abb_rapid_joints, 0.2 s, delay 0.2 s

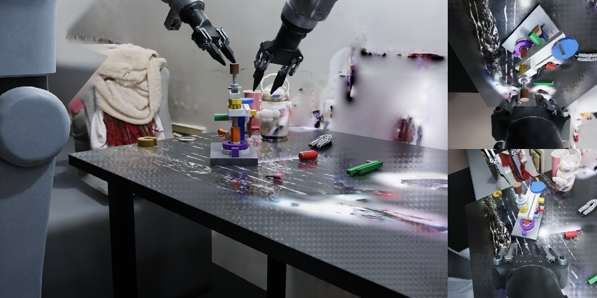R joints 25 25 -79 91 57 -26 -52, 477 -214 199, 9 62 -78, 92 -36 -17, 40. L joints -35 -49 91 -91 104 -14 -32, 521 -36 249, 9 -72 -69, 99 11 1, 37. Camera -278 -1018 304, 61 76 -22, 78 -62 0
T_ROB_R: MoveAbsJ [25.5,25.4,-78.5,91.1,57.0,-26.4,-52.5], vmax, fine, tool0;
T_ROB_R: g_MoveTo 40.0;
T_ROB_L: MoveAbsJ [-34.7,-49.4,90.7,-91.1,104.0,-14.0,-32.2], vmax, fine, tool0;
T_ROB_L: g_MoveTo 36.6;

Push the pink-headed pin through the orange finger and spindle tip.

T_ROB_R: MoveAbsJ [26.0,29.9,-82.4,88.7,44.5,-22.3,-54.4], vmax, fine, tool0;
T_ROB_R: g_MoveTo 36.3;
T_ROB_L: MoveAbsJ [-29.2,-42.6,90.6,-90.7,98.5,-8.5,-32.7], vmax, fine, tool0;
T_ROB_L: g_MoveTo 37.6;
